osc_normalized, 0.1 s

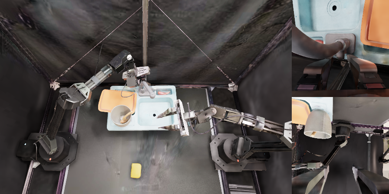R 73 -66 311, -9 89 -45, -99 -12 -5, 40. L 351 12 159, -15 -37 -92, -2 93 -37, 28. Camera -174 3 1055, 44 -1 -90, 1 -100 1

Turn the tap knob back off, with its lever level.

[0.000, 0.000, 0.000, 0.000, 0.000, 0.000, -0.18, 0.004, 0.003, 0.003, 0.000, 0.000, 0.000, 0.62]
